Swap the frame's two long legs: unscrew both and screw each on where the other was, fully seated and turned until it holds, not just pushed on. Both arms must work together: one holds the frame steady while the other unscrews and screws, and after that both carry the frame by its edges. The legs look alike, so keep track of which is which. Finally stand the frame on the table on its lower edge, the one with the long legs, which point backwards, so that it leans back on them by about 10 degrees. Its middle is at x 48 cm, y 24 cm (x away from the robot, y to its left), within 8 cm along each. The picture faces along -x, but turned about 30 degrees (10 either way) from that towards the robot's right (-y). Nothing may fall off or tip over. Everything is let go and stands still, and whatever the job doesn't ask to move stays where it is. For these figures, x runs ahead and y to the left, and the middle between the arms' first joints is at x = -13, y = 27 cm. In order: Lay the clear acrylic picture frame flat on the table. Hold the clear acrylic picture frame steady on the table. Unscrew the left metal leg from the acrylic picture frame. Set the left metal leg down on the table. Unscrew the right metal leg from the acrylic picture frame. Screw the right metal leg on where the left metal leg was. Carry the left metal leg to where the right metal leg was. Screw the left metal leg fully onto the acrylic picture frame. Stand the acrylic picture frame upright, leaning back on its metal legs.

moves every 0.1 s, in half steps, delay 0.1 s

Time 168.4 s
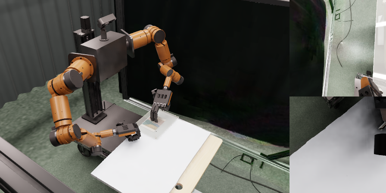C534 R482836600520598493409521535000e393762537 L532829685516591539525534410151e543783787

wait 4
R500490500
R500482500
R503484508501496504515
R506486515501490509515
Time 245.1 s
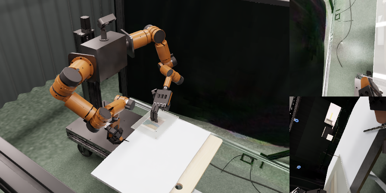C534 R459841601576512437490405470017e432762578 L532829685516591539525534410151e543783787

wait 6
R500500500500500500508
R500498500500500500508
hold
hold
hold
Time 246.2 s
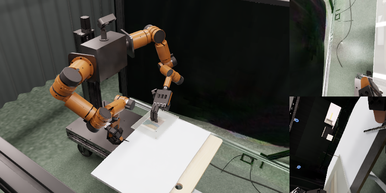C534 R459841601576512437490405470025e432762578 L532829685516591539525534410151e543783787

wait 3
R501500502
R502498503
R502498503502500499500
R502498503
hold
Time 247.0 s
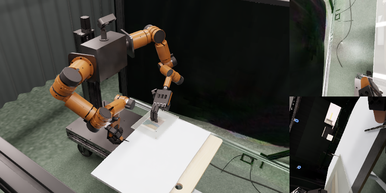C534 R459840601577512437489406469025e432762578 L532829685516591539525534410151e543783787

R502500503
R503502505
R503502505
R504500502
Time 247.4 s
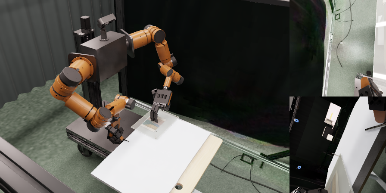C534 R459841602576512437489406469025e432762578 L532829685516591539525534410151e543783787

hold
hold
R504500499
hold
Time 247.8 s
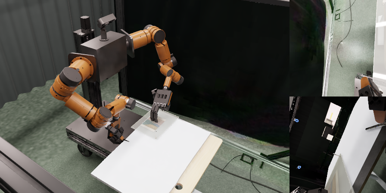C534 R460841602577512437489406469025e433762579 L532829685516591539525534410151e543783787

R502500499
R503502498
R503502498
hold
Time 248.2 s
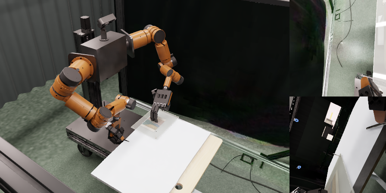C534 R461841602577512437489406469025e433762579 L532829685516591539525534410151e543783787

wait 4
R498500501
R498500504
hold
hold
hold
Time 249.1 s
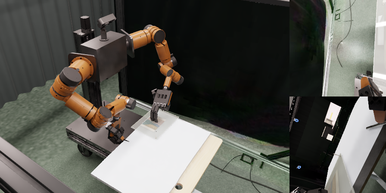C534 R461841602576512437489406469025e433762579 L532829685516591539525534410151e543783787

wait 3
R502500499500500500492
R502500499500500500492
hold
R502500499
hold
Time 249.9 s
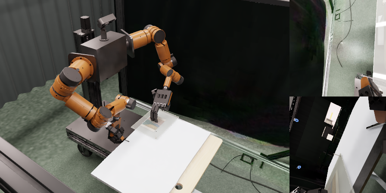C534 R461841602577512437489406469017e433762579 L532829685516591539525534410151e543783787

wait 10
R500500500500500500494
R500500500500500500494
hold
hold
R500498500
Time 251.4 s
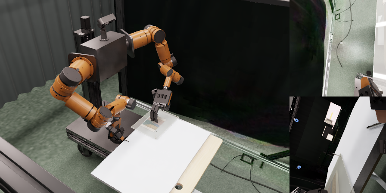C534 R461841602577512437489406469010e433762579 L532829685516591539525534410151e543783787

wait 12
R502500499
R502498499
R502498499
R503498498
R503498498498500501491
R502498499498500501491
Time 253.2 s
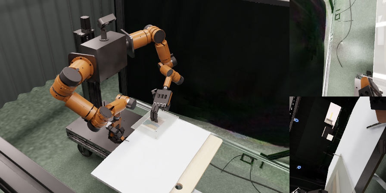C534 R461840601576512437489406469005e433761579 L532829685516591539525534410151e543783787

R502498499
hold
hold
hold
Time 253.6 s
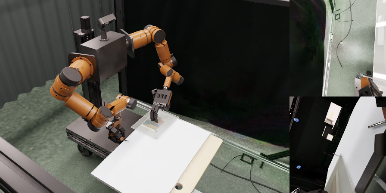C534 R462840601576512437490405470000e433761579 L532829685516591539525534410151e543783787

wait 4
R500498500
R500496500502500499500
R500494500
R500494500
hold
hold
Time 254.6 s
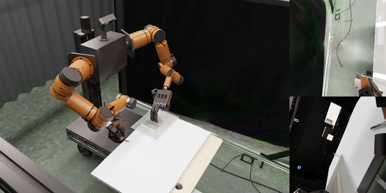C534 R462839601577512437489406469000e433761578 L532829685516591539525534410151e543783787

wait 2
R499500503
R499500506
R499500506
R496502505500500500514
R496502505500500500507
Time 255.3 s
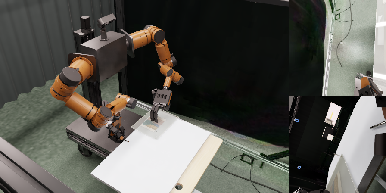C534 R461839602576512437489406469003e434761579 L532829685516591539525534410151e543783787

R496500505
R497500502
R498500501500500500511
R500500500500500500510
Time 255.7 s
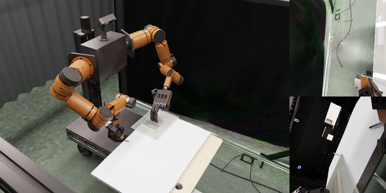C534 R461839603576512437489406469009e433761579 L532829685516591539525534410151e543783787

hold
hold
hold
hold
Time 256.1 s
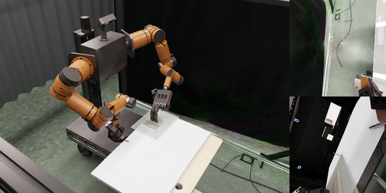C534 R461839603576512437489406469015e433761579 L532829685516591539525534410151e543783787

hold
R500500500500500500510
R500500500500500500510
hold
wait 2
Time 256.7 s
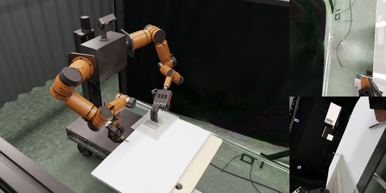C534 R461839603576512437489406469025e433761579 L532829685516591539525534410151e543783787

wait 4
R500502500
R498504501
R497504499
R499504498
R499506498
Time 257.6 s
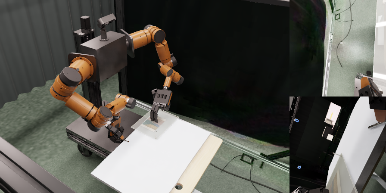C534 R460840603576512437489406469025e433761579 L532829685516591539525534410151e543783787

hold
hold
R499504498
R499506498
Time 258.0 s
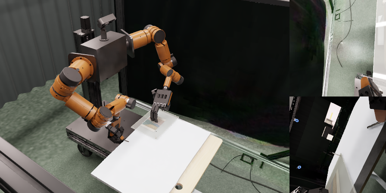C534 R460840603576512437489406469025e433762579 L532829685516591539525534410151e543783787

hold
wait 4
R499500498
R498500497
R498498497
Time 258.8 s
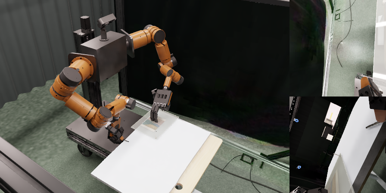C534 R460841602576512437489406469025e433762579 L532829685516591539525534410151e543783787

R498498497
R498498497
R497498495
R497500495
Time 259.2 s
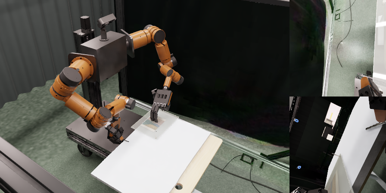C534 R459841601577512437489406469025e432762578 L532829685516591539525534410151e543783787

R498502497
R498500497
R498500497
hold
